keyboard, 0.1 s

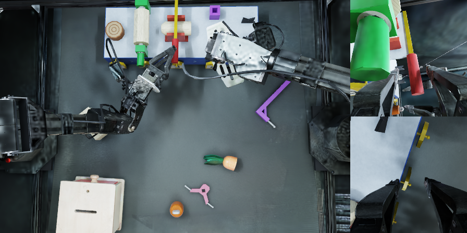R 86 759 213, 15 98 16, 32 10 -94, 36. L -50 735 231, 52 -2 86, 7 -100 -6, 40. Camera 868, -6 99 8, 100 6 0

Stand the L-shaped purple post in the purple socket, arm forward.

R> d16 f8 s18 i1 q3 l4 x1 L> a4 s7
